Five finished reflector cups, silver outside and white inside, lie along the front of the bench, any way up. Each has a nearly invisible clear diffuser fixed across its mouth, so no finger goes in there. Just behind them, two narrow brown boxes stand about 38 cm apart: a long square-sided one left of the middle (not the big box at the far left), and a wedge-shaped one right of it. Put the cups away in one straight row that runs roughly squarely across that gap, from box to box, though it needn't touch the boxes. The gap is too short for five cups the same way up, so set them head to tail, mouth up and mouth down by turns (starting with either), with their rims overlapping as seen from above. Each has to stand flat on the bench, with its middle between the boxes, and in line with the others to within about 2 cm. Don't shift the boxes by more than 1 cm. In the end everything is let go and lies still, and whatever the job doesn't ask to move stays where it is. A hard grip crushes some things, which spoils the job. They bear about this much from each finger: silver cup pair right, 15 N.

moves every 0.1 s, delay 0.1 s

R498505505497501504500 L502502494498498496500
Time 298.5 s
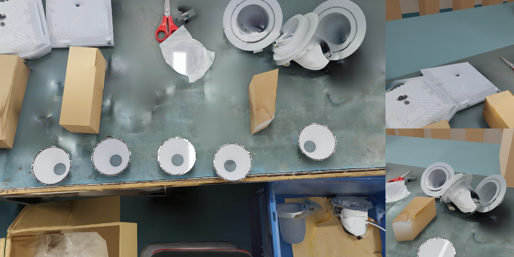C574 R606662272472559575593499536064e605648180 L395663322531560574592501460065e387650227

R496509510494502508500 L503504488495496492500
R494514515490503512500 L505509479492493487500
R491519517488505515500 L507511474491492483500
R488524517486509518500 L509518468488490480500
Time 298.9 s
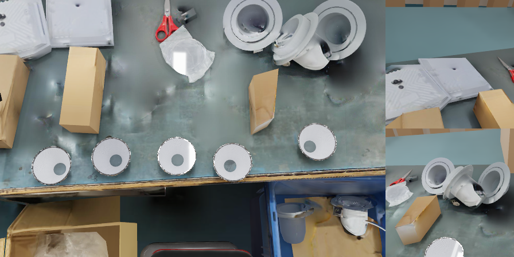C574 R603669277465564569593521529064e608647185 L397666315535561571593481470065e387652223

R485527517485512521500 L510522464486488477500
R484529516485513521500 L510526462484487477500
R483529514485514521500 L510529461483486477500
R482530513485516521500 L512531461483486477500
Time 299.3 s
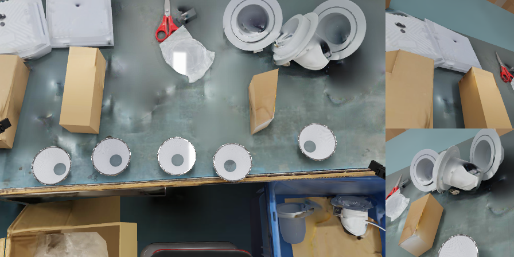C574 R597681283457566562585553502064e610649190 L401676300543564564585447496065e390657215

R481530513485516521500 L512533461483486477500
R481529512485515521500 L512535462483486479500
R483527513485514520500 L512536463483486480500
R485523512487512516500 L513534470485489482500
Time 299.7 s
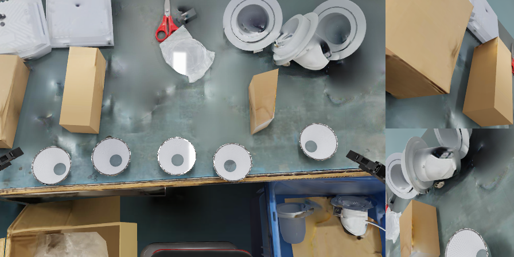C574 R590693288450565557561573470064e609654195 L406689285550565558563427527065e395663206

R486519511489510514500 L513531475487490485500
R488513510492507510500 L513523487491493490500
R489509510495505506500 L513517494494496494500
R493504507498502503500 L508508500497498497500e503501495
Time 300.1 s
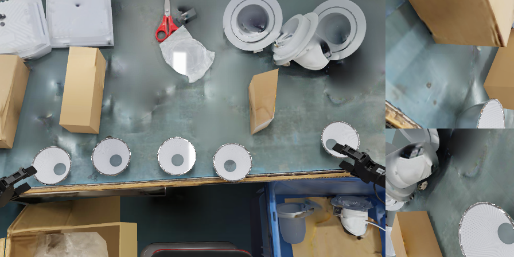C574 R585699291447564555546576454064e608656198 L411699279555564554547423543065e399667201

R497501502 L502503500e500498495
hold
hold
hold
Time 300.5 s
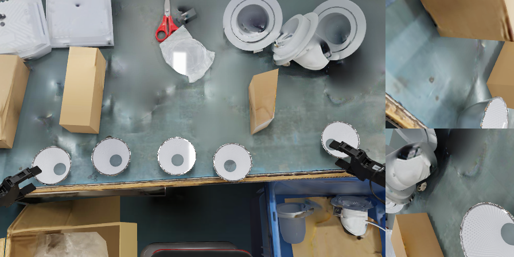C574 R584700292446564555545577454064e608657200 L412700279555564554546423545065e400667200

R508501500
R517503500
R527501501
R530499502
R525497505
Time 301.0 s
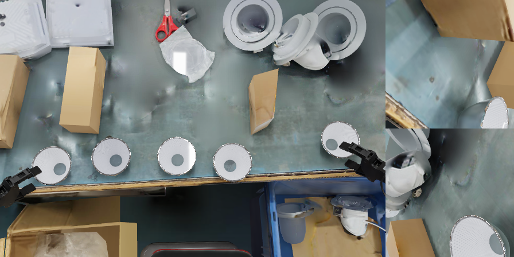C574 R594701292446564555545577454064e610655202 L412700279555564554546423545065e400667200

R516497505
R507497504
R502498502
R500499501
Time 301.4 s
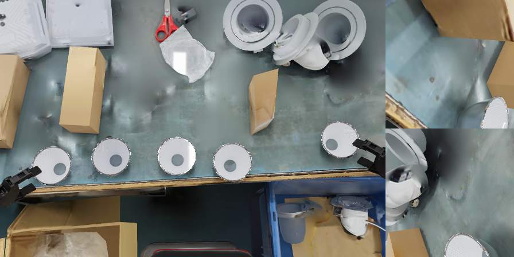C574 R598700293446564555545577454064e612653205 L412700279555564554546423545065e400668201

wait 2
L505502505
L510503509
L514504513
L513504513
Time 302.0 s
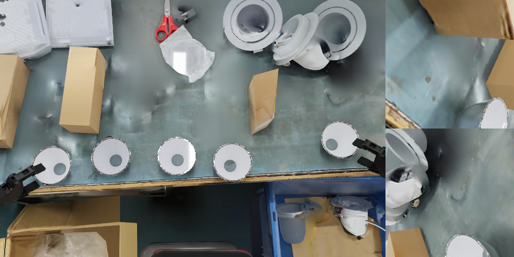C574 R598700293446564555545577454064e612653206 L415701281555564554546423545065e401669202

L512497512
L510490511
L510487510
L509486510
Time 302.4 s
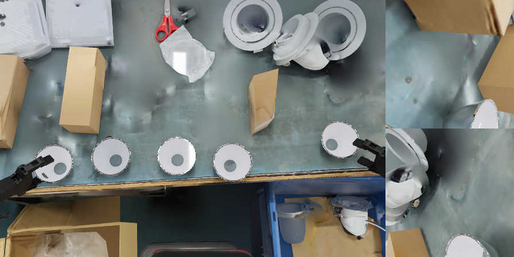C574 R598700293446564555545577454064e612653206 L419698286555564554545423546065e401670205

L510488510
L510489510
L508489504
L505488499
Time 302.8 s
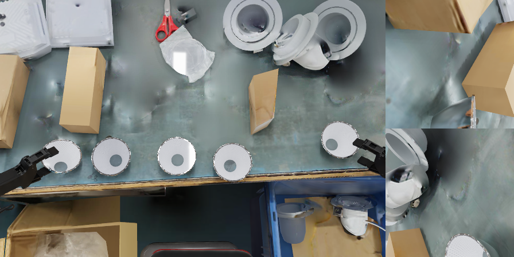C574 R598700293446564555545577454064e612653206 L423694289555564554546423545065e401670207

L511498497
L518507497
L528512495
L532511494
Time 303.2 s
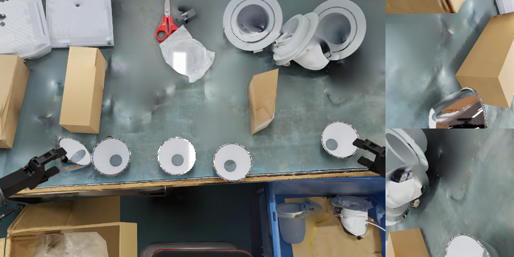C574 R598700293446564555545577454064e612653206 L430695287555564554546424545065e404672205

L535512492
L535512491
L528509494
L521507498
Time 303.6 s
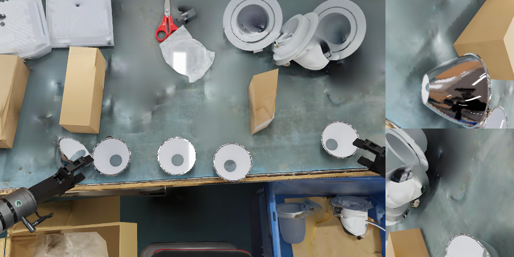C574 R598700293446564555545577454064e612653206 L443699284555564553546423545065e413677202

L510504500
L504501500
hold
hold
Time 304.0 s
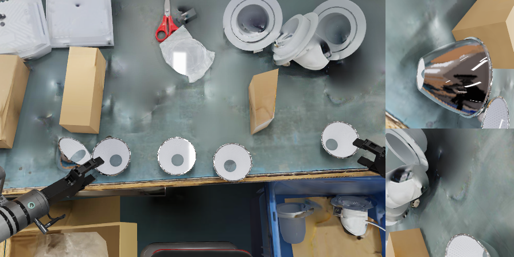C574 R598700293446564555545577454064e612653206 L446700283555564554546423545065e417679202

L504501505
L509503510
L513502513
L513502513
L512496512e495499506
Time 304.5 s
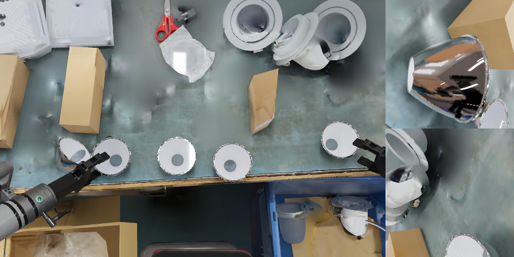C574 R598700293446564555545577454064e612653206 L450701288555564554546424545065e417679205

L510490510e489496507
L508486510
L509486510
L509488509
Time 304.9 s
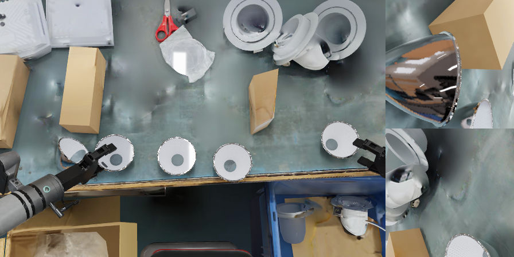C574 R598700293446564555545577454064e612653206 L454697292555564554545423546065e414679209

L509489509
L506488505501502500500
L503487500501504500500
L510497497500507499500
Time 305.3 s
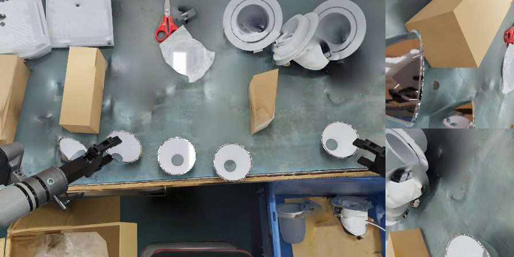C574 R598700293446564555545577454064e612653206 L457692293556564553546423544065e413678214

L520506497500511499500
L531510493500512500500
L536510490501512502500
L539511488501513502500
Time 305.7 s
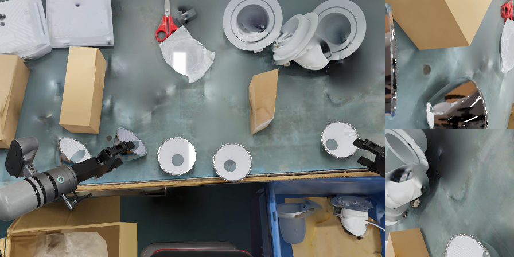C574 R598700293446564555545577454064e612653206 L467696290563564543553423536065e413678217

L540511488501514501500e505502507
L533509493500511499500e501500507
L523507498500508499500
L510503501500504500500
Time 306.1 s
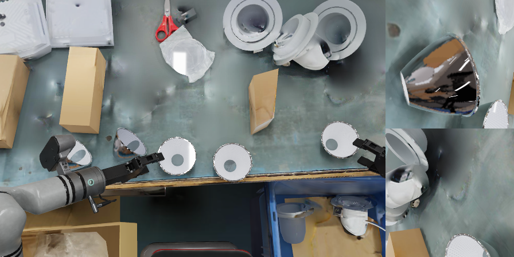C574 R598700293446564555545577454064e612653206 L480700287569564532558423527065e416679220

L504500501
hold
hold
hold
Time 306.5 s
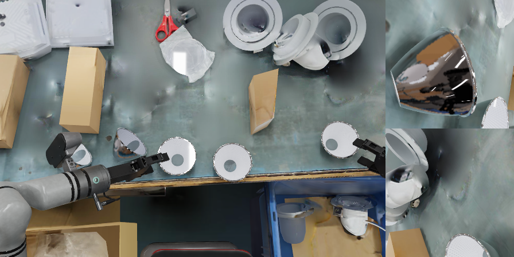C574 R598700293446564555545577454064e612653206 L481700287570564532559423526065e417679221

L506501503
L512503506
L517503507
L518503508
L516496507e496496510
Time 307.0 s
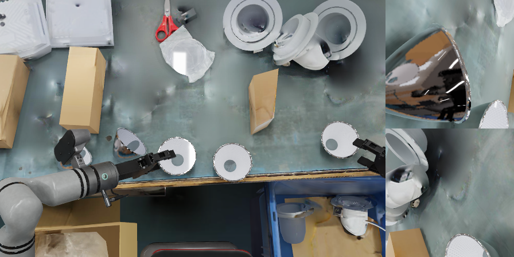C574 R598700293446564555545577454064e612653206 L487701289570564532559424526065e418680224

L514490506e490493514
L511487506
L512486506
L513487505
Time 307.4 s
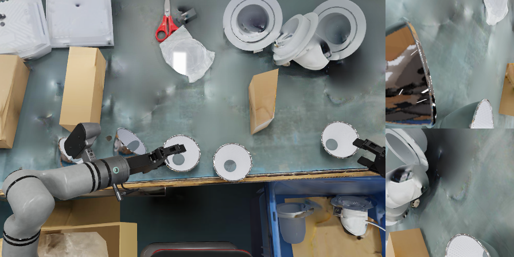C574 R598700293446564555545577454064e612653206 L492697292570564531558423527065e418678230

L513488506
L508488502501500500500e495494511
L504489497e491494506
L508498492
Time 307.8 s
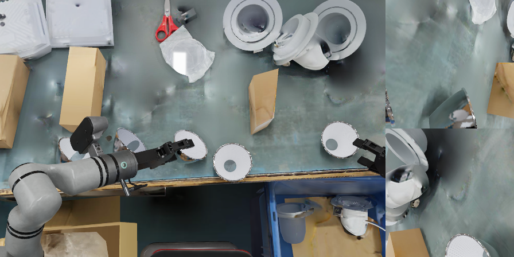C574 R598700293446564555545577454064e612653206 L495692292570564532558423527065e419677234

L516507489501500501500
L523510487500500501500
L526509487499501501500e509502503
L530510486e507501503
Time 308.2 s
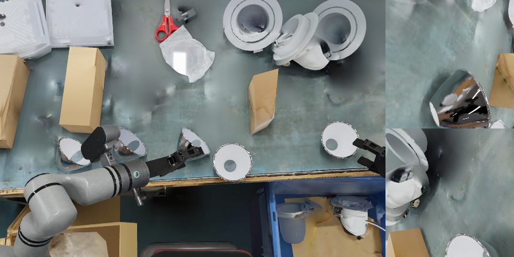C574 R598700293446564555545577454064e612653206 L504696287569565531560424527065e422678233

L530511487
L524508491501500499500
L518504495501499498500e500501496
L508502498e493498500
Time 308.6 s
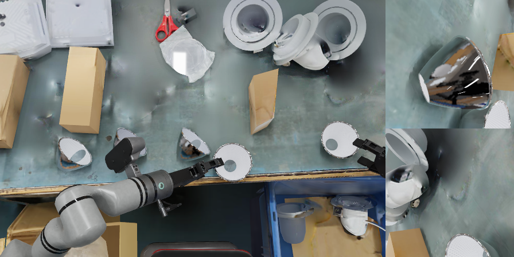C574 R598700293446564555545577454064e612653206 L514700283569565532559424527065e424680233

hold
hold
hold
hold
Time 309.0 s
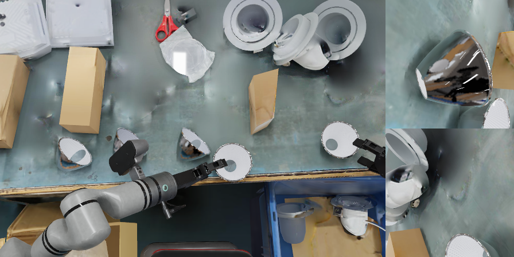C574 R598700293446564555545577454064e612653206 L514700283569565532559424526065e424679234

L507501503
L513503505
L517502506e501495514
L518502507e499493518
L515496508
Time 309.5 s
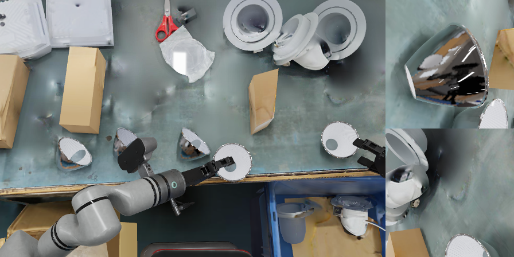C574 R598700293446564555545577454064e612653206 L520701285569565532559424527065e426678238

L513491506
L513486505e503489523
L512486506e500486526
L512487506
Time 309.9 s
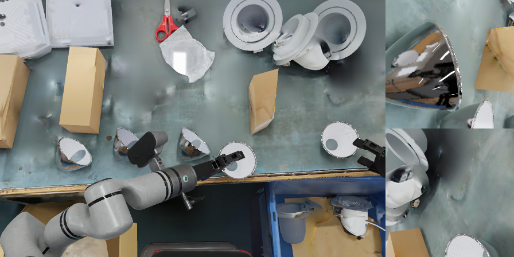C574 R598700293446564555545577454064e612653206 L525697288569564532559424527065e428675246

L513489506
L505487502
L497485500e491485516
L486490501497500501500e482483515
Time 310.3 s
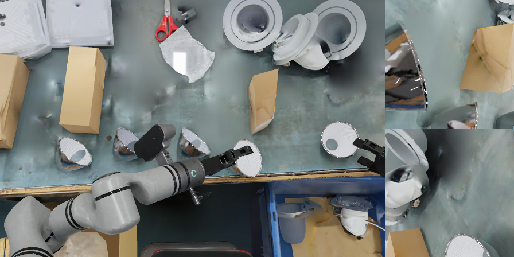C574 R598700293446564555545577454064e612653206 L527692289569564532558423527065e429670252

L477496503496500503500
L469500504493496505500
L466501503491495507500
L458501504490491511500
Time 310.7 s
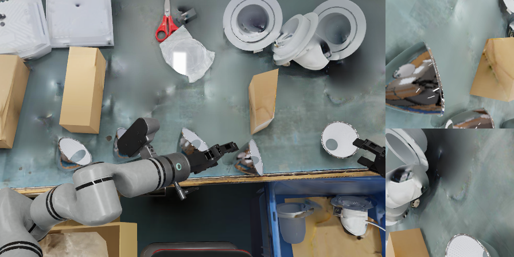C574 R598700293446564555545577454064e612653206 L516691290564572528562430537065e424664258

L451501505489486515500
L455500504492486516500
L462499503496487516500
L474501502499491512500
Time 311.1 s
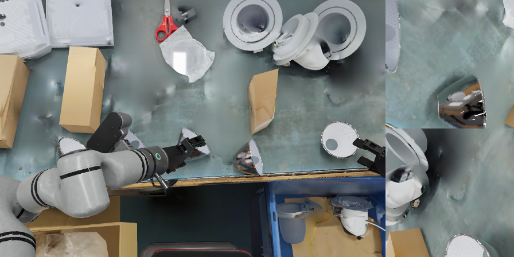C574 R598700293446564555545577454064e612653206 L497692291541587529564450558065e424655265

L485502501500495509500
L493502500500497505500
hold
hold
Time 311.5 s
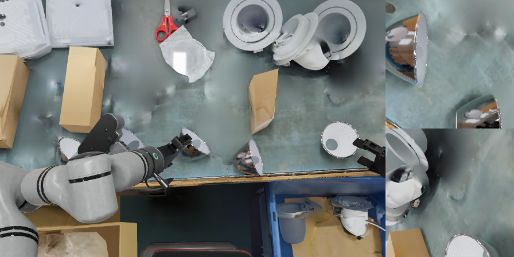C574 R598700293446564555545577454064e612653206 L493692292532589531565455561065e426652268

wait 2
R495501503 L503509503
R489502507 L506519507
R485503511 L508525509499501500500
R485503512 L510527509
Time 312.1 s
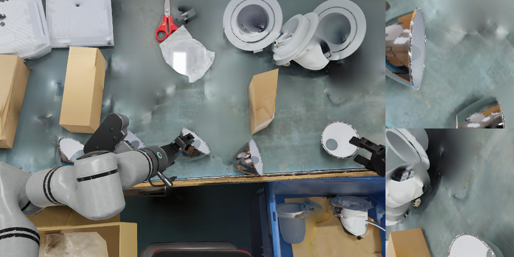C574 R594700296446564555545577454064e611654206 L495699294532589531566455560065e426654266

R488497511 L509523507
R490491510 L507519505
R491488510 L504510503500500500495
R491487509 L501504501500499500495
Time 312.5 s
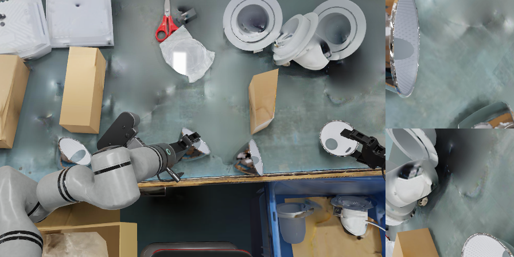C574 R590698300446564555544577454064e611655208 L498706296532590531566456560063e427658264

R491488509 L500501501500500499494
R491490510 L500500500500500500494
R495490506501498497500 L499500500500499500494
R500489501502497496500 L500500500500500500494
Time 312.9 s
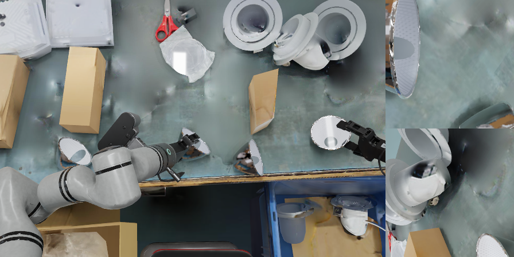C574 R587693303446564555546576455064e612653210 L498706297532589531566455561055e427658264

R501493498504494494500 L500500500500500500494
R500497498505491492500 L500500500500500500495
R499499498506489489500 L500500500499500500495
R499499499507487487500 L500500500500500500507
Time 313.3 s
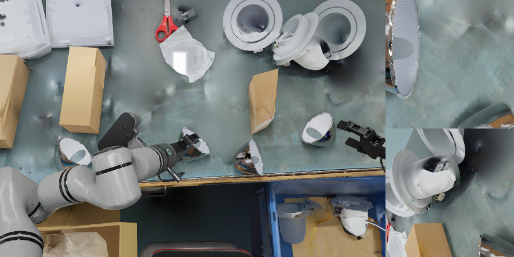C574 R587691302448567553559573466064e613651211 L498706297532589531566455561055e427658264

R498501498508483484500
R498502498510480481500
R497501498511478480500
R498502497511477479500
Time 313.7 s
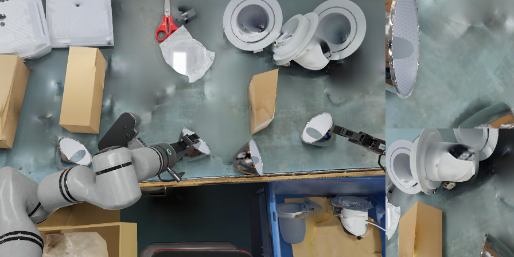C574 R586692301452573549582557496064e614649213 L498706297532589531566455560055e427658264

R498502497511476479500 L499491501500501501500
R498502497510476479500 L499481501501502502500
R499502498510476479500 L497481507505509507500
R499502499510476479500 L494487511508515512500
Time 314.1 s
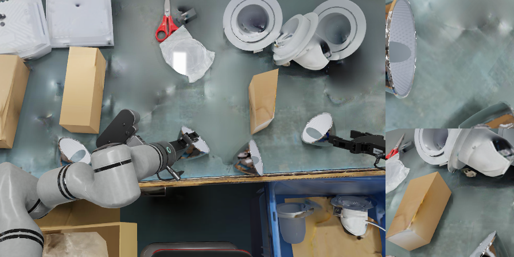C574 R585692300459579545590528534064e615647215 L498701297530590531571457555055e429654267

R499502498509476480500 L490492515511519517500
R499501498509476480500 L489494517512521519500
R500501499510475479500 L488495518512522520500
R499501499510475479500 L488495519511522521500
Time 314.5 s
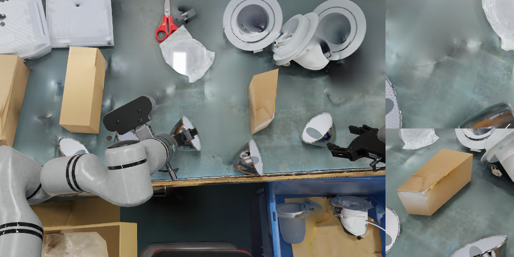C574 R585693299467584543575495566064e616645216 L493699303517591539593472524055e431645272

R499500499509475480500 L488495519510523522500
R499500500509475480500 L488495520510523521500
R500500500509475480500 L487495519510522521500e508486505
R500499500509475480500 L487495519509522522500e509488504
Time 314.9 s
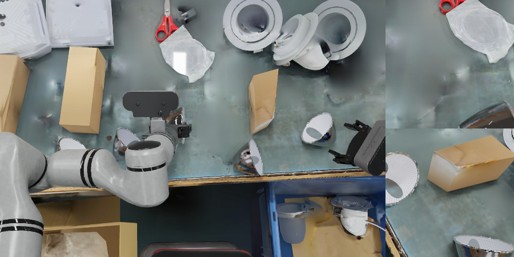C574 R585693299477587543540468586064e617643217 L488698311503588548599502489055e435637275

R500499500509475480500 L487495519508522523500
R499500499508475480500 L488495519508521523500
R500501498508475480500 L488495519507521523500
R500500498508475480500 L488494518507521523500
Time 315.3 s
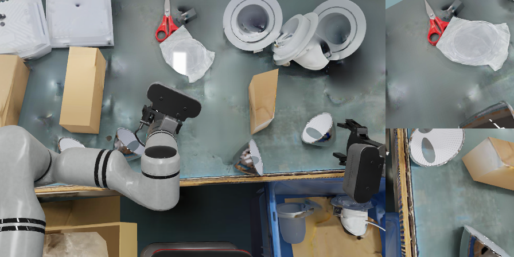C574 R584693298485587547494452587064e618641216 L482697318492581558584537460055e438632277

R500500498507476480500 L487494518506521524500
R499500498507476480500 L488495518506521525500
R500500499506479483500 L488495518506520524500
R500501498505483486500 L488495517505519524500
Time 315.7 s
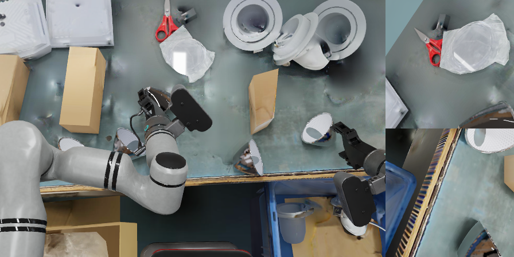C574 R584693298492585551452452573064e618640215 L477696325483571568550566444055e440627277

R500501499504488489500 L490497514504516520500
R499502499502491492500 L493499512504514517500e501501500
R500501501501495496500 L495504509503510513500e500506500
L496509505501507509500
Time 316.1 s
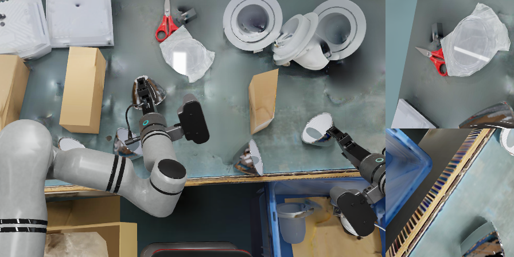C574 R584694297495584553437456564064e618639214 L473695330481562576519578441055e441626277

L498507502500503504500
L500502501
hold
hold
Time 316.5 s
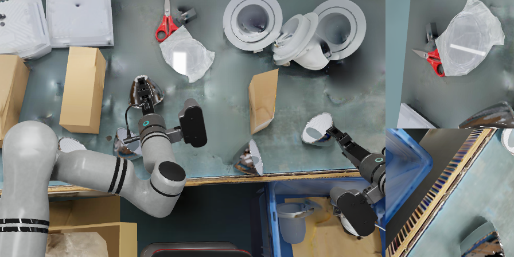C574 R583693298495584554437456564064e618639213 L472697331480562576515579440055e441628277

hold
R502501500500498500500 L501504500
R503501500499495501500 L502509500
R503503499499491500500 L501511499
R502504500500488500500 L500510499
